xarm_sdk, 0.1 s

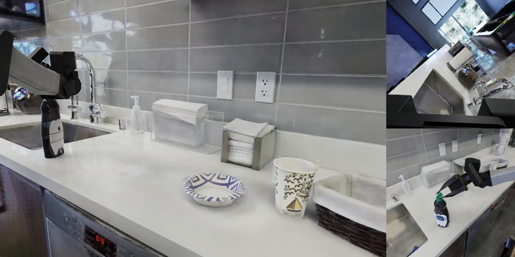R 295 497 235, -27 96 3, 70 17 70, 24. Camera 70 -452 304, 68 70 -22, 72 -69 2
arm.set_servo_cartesian([295.1, 497.2, 234.7, 87.2, -45.8, -162.5])
arm.set_gripper_position(273)

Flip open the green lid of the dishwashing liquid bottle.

arm.set_servo_cartesian([286.9, 499.9, 229.9, 84.6, -21.5, -160.9])
arm.set_gripper_position(116)
